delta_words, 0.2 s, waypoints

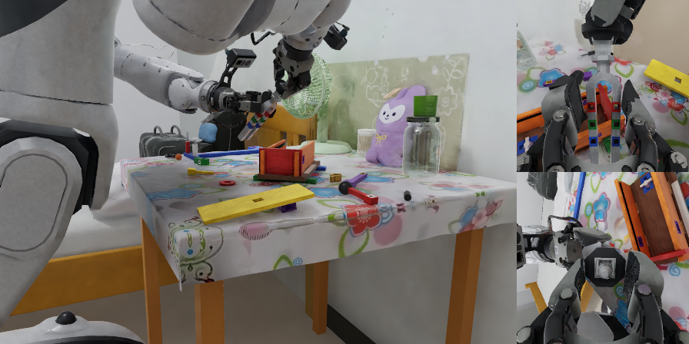R 57 -5 877, -13 59 80, 56 71 -43, 43. L 15 39 913, 76 10 -64, -64 1 -76, 39. Camera 207, 0 20 98, 100 0 0

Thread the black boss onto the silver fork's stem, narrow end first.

R left 4 down 6 away 4 tipaway 0 close 35 L right 0 tipaway 0 close 11
